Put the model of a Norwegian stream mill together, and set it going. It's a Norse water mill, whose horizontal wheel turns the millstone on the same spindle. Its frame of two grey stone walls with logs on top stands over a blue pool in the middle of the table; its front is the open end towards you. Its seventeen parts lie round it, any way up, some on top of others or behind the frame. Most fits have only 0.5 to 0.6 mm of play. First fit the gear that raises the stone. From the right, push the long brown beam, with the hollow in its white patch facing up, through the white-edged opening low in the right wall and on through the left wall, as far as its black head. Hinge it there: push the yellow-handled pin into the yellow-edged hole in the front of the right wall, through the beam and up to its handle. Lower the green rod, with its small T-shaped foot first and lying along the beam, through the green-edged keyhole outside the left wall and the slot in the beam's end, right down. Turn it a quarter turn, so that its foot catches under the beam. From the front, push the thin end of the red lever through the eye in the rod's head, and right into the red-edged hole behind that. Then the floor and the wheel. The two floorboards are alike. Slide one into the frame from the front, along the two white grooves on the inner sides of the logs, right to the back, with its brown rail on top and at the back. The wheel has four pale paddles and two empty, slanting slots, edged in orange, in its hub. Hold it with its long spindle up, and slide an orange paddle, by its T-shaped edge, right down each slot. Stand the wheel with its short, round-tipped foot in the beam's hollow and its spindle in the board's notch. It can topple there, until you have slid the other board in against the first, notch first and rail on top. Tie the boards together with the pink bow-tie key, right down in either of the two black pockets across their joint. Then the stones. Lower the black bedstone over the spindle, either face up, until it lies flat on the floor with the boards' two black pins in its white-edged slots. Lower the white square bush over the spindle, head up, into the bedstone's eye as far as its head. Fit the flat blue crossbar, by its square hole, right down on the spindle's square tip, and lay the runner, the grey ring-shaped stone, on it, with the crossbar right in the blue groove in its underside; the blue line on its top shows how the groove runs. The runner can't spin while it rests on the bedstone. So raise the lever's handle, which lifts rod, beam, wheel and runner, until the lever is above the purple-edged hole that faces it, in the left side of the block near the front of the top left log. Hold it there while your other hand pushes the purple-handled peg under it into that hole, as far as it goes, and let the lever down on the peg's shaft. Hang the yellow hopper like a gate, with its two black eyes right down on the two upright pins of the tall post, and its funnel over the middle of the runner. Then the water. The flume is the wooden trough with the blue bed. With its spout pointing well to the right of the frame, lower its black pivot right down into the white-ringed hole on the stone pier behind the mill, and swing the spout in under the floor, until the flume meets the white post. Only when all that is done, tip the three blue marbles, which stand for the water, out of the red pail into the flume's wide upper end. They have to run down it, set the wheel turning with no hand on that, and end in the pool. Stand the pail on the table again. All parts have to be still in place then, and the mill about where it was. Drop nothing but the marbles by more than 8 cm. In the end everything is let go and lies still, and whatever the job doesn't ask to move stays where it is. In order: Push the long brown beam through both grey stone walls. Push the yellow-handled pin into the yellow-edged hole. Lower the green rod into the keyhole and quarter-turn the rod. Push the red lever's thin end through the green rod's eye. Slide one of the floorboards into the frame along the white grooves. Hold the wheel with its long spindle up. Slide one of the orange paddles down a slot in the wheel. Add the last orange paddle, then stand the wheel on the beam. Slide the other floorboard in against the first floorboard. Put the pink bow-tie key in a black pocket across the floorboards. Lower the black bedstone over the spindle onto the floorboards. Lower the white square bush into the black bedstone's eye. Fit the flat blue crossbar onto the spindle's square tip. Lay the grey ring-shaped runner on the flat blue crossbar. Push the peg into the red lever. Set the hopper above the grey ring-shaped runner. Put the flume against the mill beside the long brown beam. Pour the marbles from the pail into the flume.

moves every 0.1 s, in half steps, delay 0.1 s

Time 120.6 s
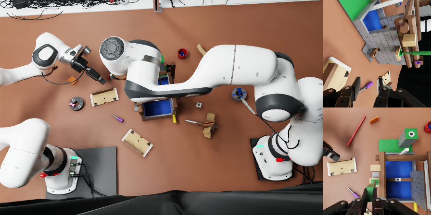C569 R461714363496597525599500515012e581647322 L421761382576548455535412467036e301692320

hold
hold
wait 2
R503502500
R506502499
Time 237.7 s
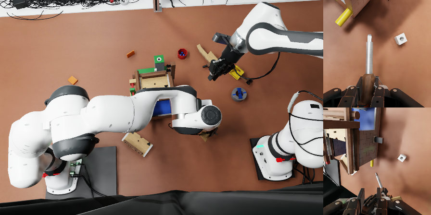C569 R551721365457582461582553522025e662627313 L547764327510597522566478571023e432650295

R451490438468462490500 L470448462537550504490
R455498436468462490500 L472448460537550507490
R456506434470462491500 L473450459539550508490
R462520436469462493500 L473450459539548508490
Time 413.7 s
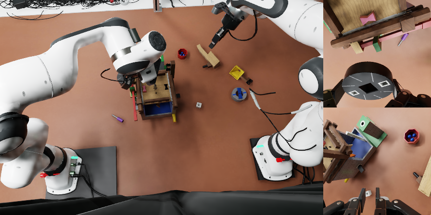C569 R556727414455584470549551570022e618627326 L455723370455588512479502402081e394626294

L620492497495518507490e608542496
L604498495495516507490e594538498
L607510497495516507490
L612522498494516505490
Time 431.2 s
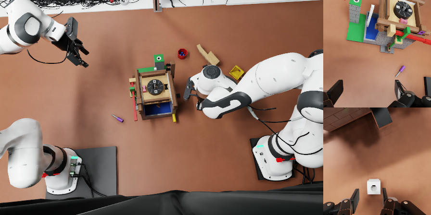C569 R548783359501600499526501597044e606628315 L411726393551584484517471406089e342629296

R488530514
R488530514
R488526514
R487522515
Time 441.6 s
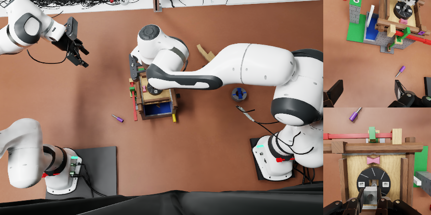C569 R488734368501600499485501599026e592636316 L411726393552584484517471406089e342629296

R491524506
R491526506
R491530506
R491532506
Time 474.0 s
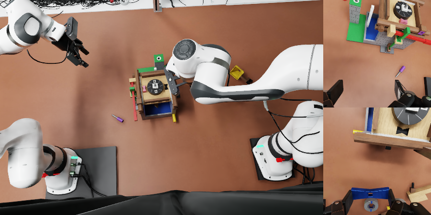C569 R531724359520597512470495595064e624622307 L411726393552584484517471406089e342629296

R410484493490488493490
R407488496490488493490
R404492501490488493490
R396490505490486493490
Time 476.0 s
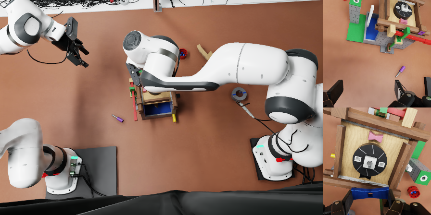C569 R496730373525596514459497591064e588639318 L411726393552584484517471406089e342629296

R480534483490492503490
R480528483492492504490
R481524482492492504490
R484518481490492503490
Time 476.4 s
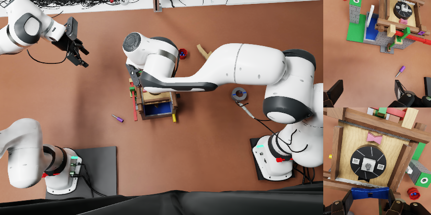C569 R495732374525596514459497591064e587640319 L411726393552584484517471406089e342629296

R485518480490494503490
R485518480490494503490
R487516484493494503490
R491512491496496502490
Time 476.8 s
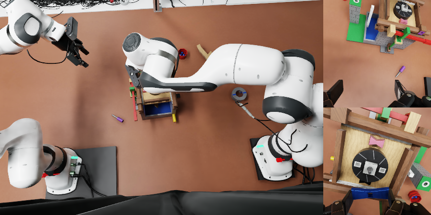C569 R494733372524596512457499590064e587640319 L411726393552584484517471406089e342629296

R496506495
hold
hold
hold
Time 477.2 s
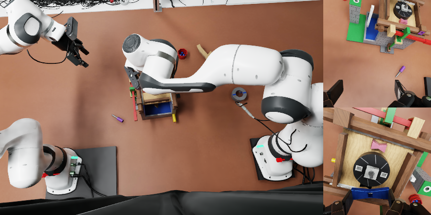C569 R493734371523597511456500590064e586641319 L411726393552584484517471406089e342629296

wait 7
R498500499
R497502498
R492506494
R489510495500498500490
R486514492
R483518493
R483520496
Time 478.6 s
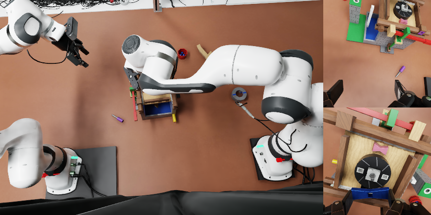C569 R492735370522597511455500589064e586641319 L411726393552584484517471406089e342629296

R484520498501498498490
R483522500
R484522501
R488522504
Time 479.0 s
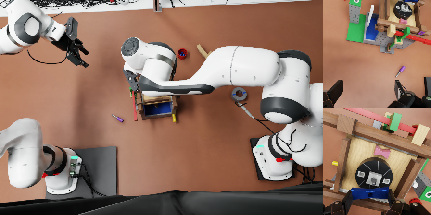C569 R491737369522597511454500589064e585642319 L411726393552584484517471406089e342629296

R489516505
R489512505
R489508505
R491506506
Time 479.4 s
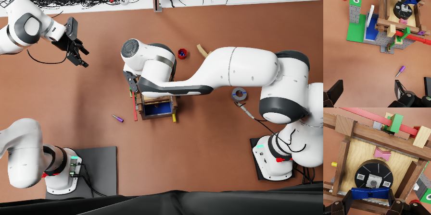C569 R491738369522597511454500589064e585642319 L411726393552584484517471406089e342629296

R491506506
R491506506
R491506506
R491504506
R492502504
R495500504
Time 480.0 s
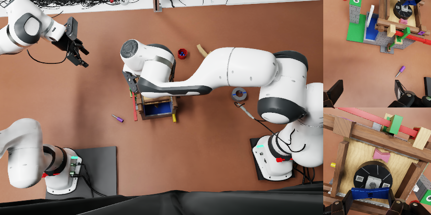C569 R490739369522597511454500589064e584643319 L411726393552584484517471406089e342629296

hold
R503496502
R505496503
R506498502
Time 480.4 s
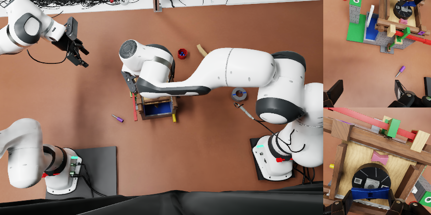C569 R489739369522597512454500589064e583644319 L411726393552584484517471406089e342629296

R507498500
R506498499
R506498499
R507498497
R507500497
R507500497
R505500496
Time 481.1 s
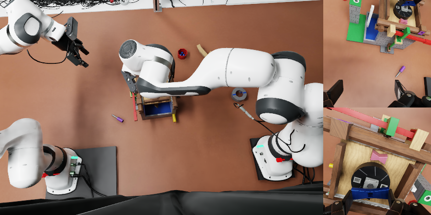C569 R489739370522597512454499589064e583644319 L411726393552584484517471406089e342629296

R505498496
R504498498
R504498498
hold
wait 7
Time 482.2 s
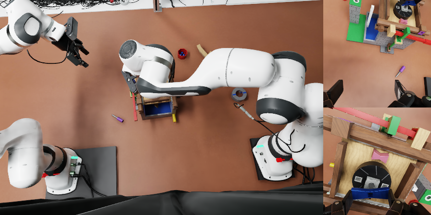C569 R490739369523597512454500589064e583643319 L411726393552584484517471406089e342629296

R500504500
R498508499
R497510500
R497512500
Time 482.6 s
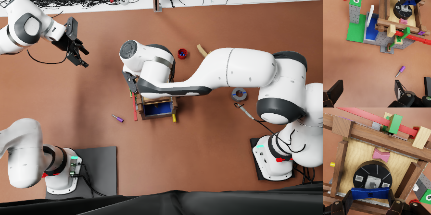C569 R491739369523597512454500589064e584643319 L411726393552584484517471406089e342629296

R494512501
R494514501
R494514501
R494514501
R493514500
R493514500
R493514500
R493514500
R494514501
R496514499
R497514500
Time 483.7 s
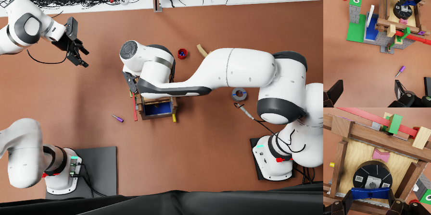C569 R490739369523597512454500589064e584643319 L411726393552584484517471406089e342629296

R497514500
R497514500
R497514500
R497514500
R498510499
R498506499
R500498500
R501490498
R501492498
R501492498
R501492498
R501492498
R501492498
R501492498
R503492500
R502492501
R502492501
R502492501
R502492501
R502494501
hold
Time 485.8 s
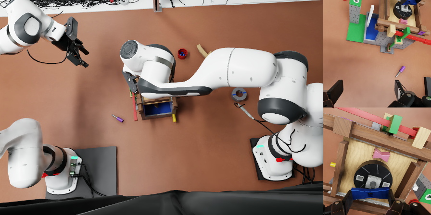C569 R490738369523597512454499589064e584643319 L411726393552584484517471406089e342629296

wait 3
R502498501
R505494503
R508488506
R511482508
R516476509
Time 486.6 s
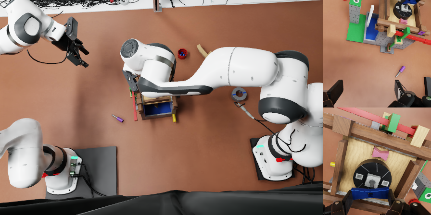C569 R491738370522597512455499589064e585642319 L411726393552584484517471406089e342629296

R519472508
R515478506
R510486502
R507494500
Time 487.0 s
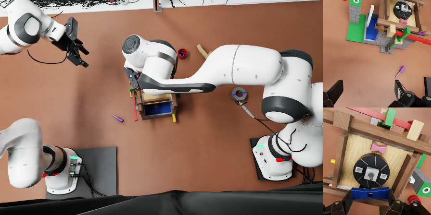C569 R493734371522597512455499590064e586641319 L411726393552584484517471406089e342629296

R506500499
R504500501
hold
hold
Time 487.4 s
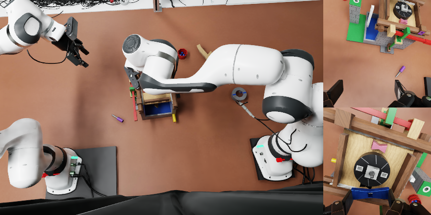C569 R493734371522597512455499589064e587641319 L411726393552584484517471406089e342629296

hold
hold
hold
hold
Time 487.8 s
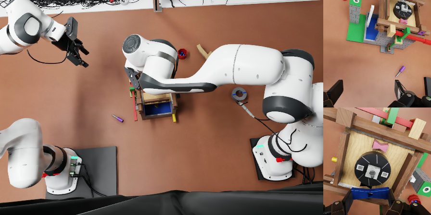C569 R493734371523597512454500589064e587641319 L411726393552584484517471406089e342629296

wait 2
R496504499
R492506497
R488512496
R483516493
R479520492
R475524490
R471526492500500500490
R470522494
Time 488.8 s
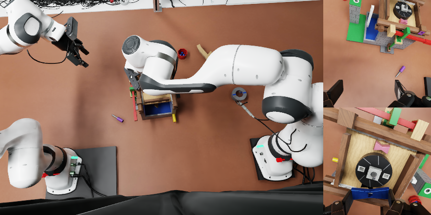C569 R493735370523597512453501589064e586641319 L411726393552584484517471406089e342629296

R472520498
R474518499
R476518500
R476520500
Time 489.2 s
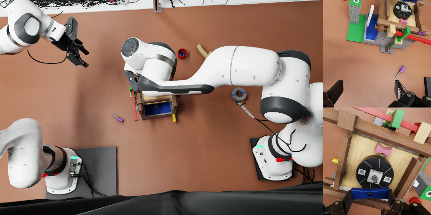C569 R493737369524596511453501588064e585642319 L411726393552584484517471406089e342629296

R476518500
R476516500
R474514502
R474512502
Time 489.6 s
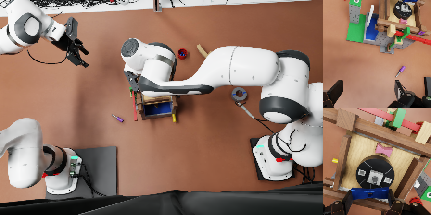C569 R493737369524596511453502588064e585642319 L411726393552584484517471406089e342629296

R476512500
R480510501
R487506501
R494502501
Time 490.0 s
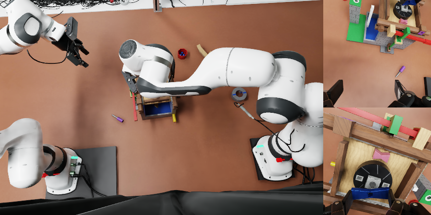C569 R490739369523597512453501588064e583643320 L411726393552584484517471406089e342629296

hold
R503496500
R503498500
R504498501
R506498499
R506498499
R506498499
R506498499
R506498499
R506498499
R506498499
R506498499
R506498499
R505500496
R505500496
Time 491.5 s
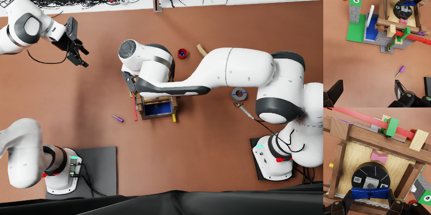C569 R489739370523597512454500589064e583644320 L411726393552584484517471406089e342629296

R502500497
hold
hold
hold
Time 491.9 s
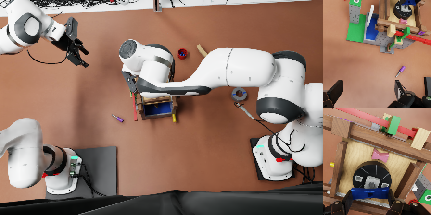C569 R490739369523597512454500589064e583643320 L411726393552584484517471406089e342629296

hold
hold
R496502499
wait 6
R497504500
R497508500
R497510500
R499512502
R499514502
R499516502
R499512502
R499510502
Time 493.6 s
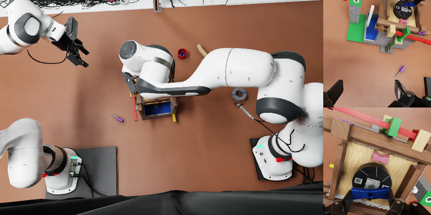C569 R489740369523597512454500589064e583644320 L411726393552584484517471406089e342629296

R500508503
R500506503
R500506503
R500506503
R500506503
R500504503
hold
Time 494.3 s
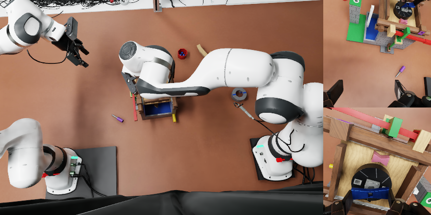C569 R489741369523597512454500589064e583644320 L411726393552584484517471406089e342629296

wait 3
R500502500
R500504500
R500508500
R500514500
R501512498
R501510498
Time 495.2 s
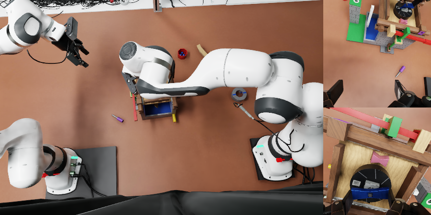C569 R489742370523597512454500589064e583644320 L411726393552584484517471406089e342629296

R501506498
hold
hold
R501502498500498500514
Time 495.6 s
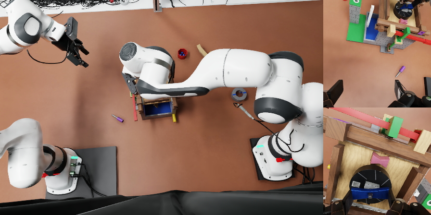C569 R489743370523597512454500589064e582645320 L411726393552584484517471406089e342629296

R501502498500498500509
R503502500500500500509
hold
hold
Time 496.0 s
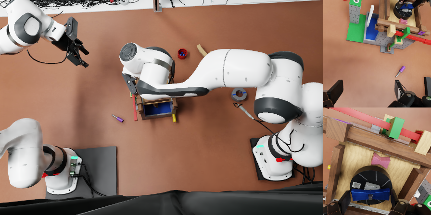C569 R489743369523597512453500588073e582645320 L411726393552584484517471406089e342629296

hold
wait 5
R496478499
R491460496
R486438492
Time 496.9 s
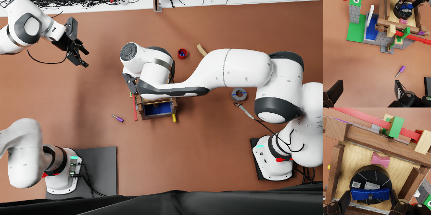C569 R489743369522597512453500589073e583644320 L411726393552584484517471406089e342629296

R485422487
R501412467499508494516
R517410448499514494516
R547434440499518494513
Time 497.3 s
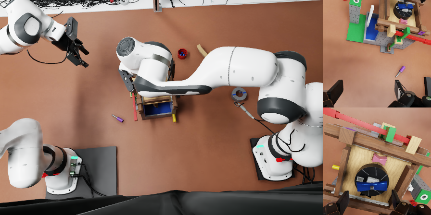C569 R487732367521597512454499589081e584642319 L411726393552584484517471406089e342629296

R571458438498518496500
R593480441498518496500
R585494452496514495500
R590504459497514498500
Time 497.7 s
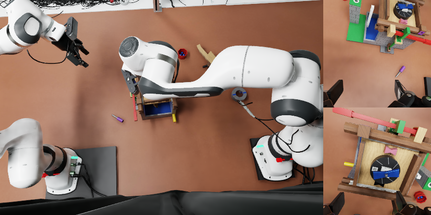C569 R494725361522597511461499592089e591637316 L411726393552584484517471406089e342629296

R591514464497516500500
R599520467497518500500
R583518473496514502500
R585518480498514503500
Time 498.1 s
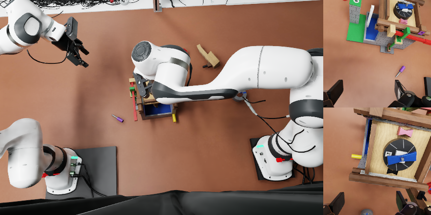C569 R506727356525596509467499594089e600631313 L411726393552584484517471406089e342629296

R589520485497516505500
R598524486498518503500
R582520487498516503500
R581520489497516505500
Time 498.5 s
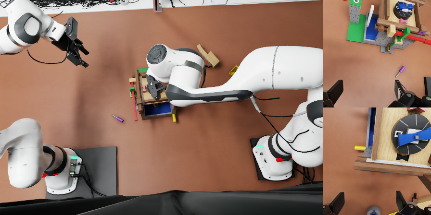C569 R518730355526596508473499596089e608627311 L411726393552584484517471406089e342629296

R583522490497516505500
R591526493497518505500
R575522494498514503500
R576522497498516503500
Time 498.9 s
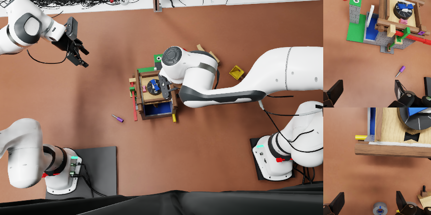C569 R530734354526596506480500598089e617624309 L411726393552584484517471406089e342629296

R577524498499516504500
R587528502499518504500
R571522504499514504500
R571522506499514504500
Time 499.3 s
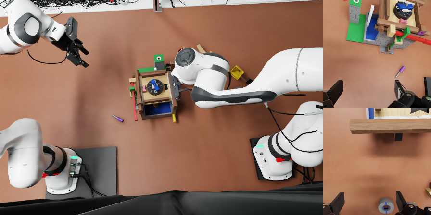C569 R542739355526596504486500599089e624623308 L411726393552584484517471406089e342629296

R575524509499516504500
R582528512499516504500
R568522511500514503500
R570524515500514503500
